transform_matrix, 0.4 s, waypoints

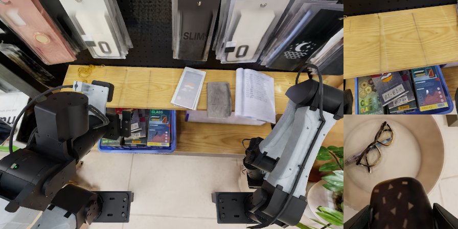R 80 -369 220, -29 -47 -84, -96 16 24, 59. L 247 167 581, 75 -13 -65, -17 -98 0, 98. Camera 53 3 1000, 40 1 -92, 1 -100 0
right matrix: -0.022 -0.957 -0.290 0.080 -0.870 0.162 -0.466 -0.369 0.493 0.242 -0.836 0.220; gripper: 0.059
left matrix: 0.638 -0.174 0.750 0.247 -0.112 -0.985 -0.133 0.167 0.762 0.001 -0.648 0.581; gripper: 0.098

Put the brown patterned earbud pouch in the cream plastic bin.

right matrix: -0.148 -0.853 -0.500 0.030 -0.829 0.383 -0.408 -0.397 0.540 0.354 -0.764 0.152; gripper: 0.054
left matrix: 0.637 -0.173 0.751 0.248 -0.111 -0.985 -0.133 0.167 0.762 0.001 -0.647 0.581
